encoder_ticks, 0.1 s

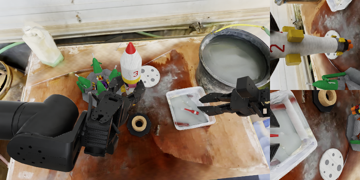R joints -56 -98 77 -121 -53 15 38, 387 -289 110, 27 59 -76, 91 -41 1, 28. L joints -95 43 -91 -139 -59 -10 -77, 421 -15 271, 77 -37 -52, 44 90 1, 46. Camera 155 -5 761, 44 -3 -90, -7 -100 0
1410,931,2922,669,1440,2223,2477,28,969,2532,1009,461,1380,1935,1177,46

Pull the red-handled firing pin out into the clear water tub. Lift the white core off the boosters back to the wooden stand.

1410,931,2922,669,1440,2223,2477,29,999,2511,985,423,1344,1955,1152,0
